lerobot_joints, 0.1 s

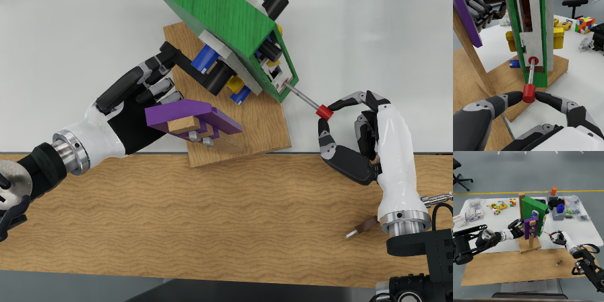R joints 7 -17 50 89 -69 -20 -11, 420 -124 136, 38 88 -30, 89 -43 -13, 14, tips -4 119 202, -4 154 207, -13 120 143, -34 125 144, -52 130 146. L joints -44 29 -24 -96 -52 32 -9, 466 55 225, 74 -64 20, 26 0 -97, 17, tips 11 117 205, 12 155 209, 20 119 144, 41 125 145, 59 131 146. Camera 317 -162 859, 6 22 -97, 12 -97 -21
{"right_j1.pos": 7.0, "right_j2.pos": -16.9, "right_j3.pos": 50.2, "right_j4.pos": 89.4, "right_j5.pos": -69.0, "right_j6.pos": -20.4, "right_j7.pos": -11.0, "right_grip.pos": 13, "right_thumb_x.pos": -3.6, "right_thumb_y.pos": 119.2, "right_thumb_z.pos": 202.3, "right_index_x.pos": -3.8, "right_index_y.pos": 153.8, "right_index_z.pos": 207.5, "right_middle_x.pos": -12.8, "right_middle_y.pos": 120.2, "right_middle_z.pos": 143.4, "right_ring_x.pos": -33.8, "right_ring_y.pos": 124.5, "right_ring_z.pos": 144.4, "right_little_x.pos": -51.9, "right_little_y.pos": 130.4, "right_little_z.pos": 146.2, "left_j1.pos": -43.7, "left_j2.pos": 28.8, "left_j3.pos": -24.0, "left_j4.pos": -96.0, "left_j5.pos": -51.6, "left_j6.pos": 32.1, "left_j7.pos": -9.4, "left_grip.pos": 16, "left_thumb_x.pos": 10.8, "left_thumb_y.pos": 116.6, "left_thumb_z.pos": 204.6, "left_index_x.pos": 12.1, "left_index_y.pos": 154.5, "left_index_z.pos": 208.8, "left_middle_x.pos": 20.2, "left_middle_y.pos": 119.3, "left_middle_z.pos": 144.0, "left_ring_x.pos": 40.6, "left_ring_y.pos": 125.4, "left_ring_z.pos": 144.9, "left_little_x.pos": 58.5, "left_little_y.pos": 130.7, "left_little_z.pos": 145.6}

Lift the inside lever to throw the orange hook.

{"right_j1.pos": 7.7, "right_j2.pos": -16.0, "right_j3.pos": 49.9, "right_j4.pos": 88.6, "right_j5.pos": -69.2, "right_j6.pos": -20.6, "right_j7.pos": -11.1, "right_grip.pos": 0, "right_thumb_x.pos": -3.6, "right_thumb_y.pos": 118.3, "right_thumb_z.pos": 202.5, "right_index_x.pos": -3.8, "right_index_y.pos": 154.0, "right_index_z.pos": 207.6, "right_middle_x.pos": -12.8, "right_middle_y.pos": 120.2, "right_middle_z.pos": 143.4, "right_ring_x.pos": -33.8, "right_ring_y.pos": 124.5, "right_ring_z.pos": 144.4, "right_little_x.pos": -51.9, "right_little_y.pos": 130.4, "right_little_z.pos": 146.2, "left_j1.pos": -43.7, "left_j2.pos": 28.8, "left_j3.pos": -24.0, "left_j4.pos": -96.0, "left_j5.pos": -51.6, "left_j6.pos": 32.1, "left_j7.pos": -9.4, "left_grip.pos": 0, "left_thumb_x.pos": 10.9, "left_thumb_y.pos": 115.7, "left_thumb_z.pos": 204.8, "left_index_x.pos": 12.1, "left_index_y.pos": 154.7, "left_index_z.pos": 208.9, "left_middle_x.pos": 20.2, "left_middle_y.pos": 119.3, "left_middle_z.pos": 143.8, "left_ring_x.pos": 40.6, "left_ring_y.pos": 125.4, "left_ring_z.pos": 144.9, "left_little_x.pos": 58.5, "left_little_y.pos": 130.7, "left_little_z.pos": 145.6}
